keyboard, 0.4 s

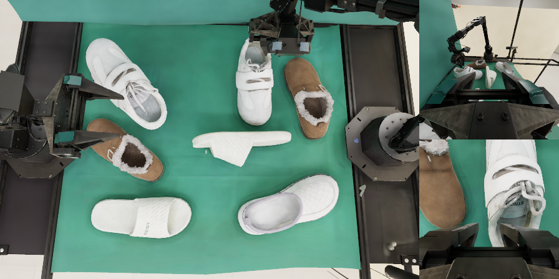R 173 678 382, 0 98 -21, -100 0 3, 30. L -175 493 150, 100 6 -2, -1 -4 -100, 69. Camera 767, 0 98 21, 100 0 0

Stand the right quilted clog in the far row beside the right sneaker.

R> a2 r25 s45 e10 l3
